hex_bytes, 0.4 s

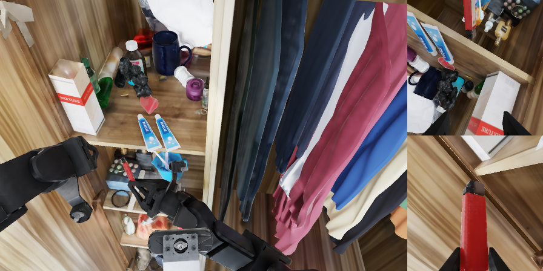R -152 620 383, -88 -3 47, 34 66 67, 23. L -227 468 353, 12 67 73, -89 40 -22, 43. Camera 983, 2 75 66, 100 -3 0

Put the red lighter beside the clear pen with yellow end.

5F89E778360B791673FFF8008008008008008008DA
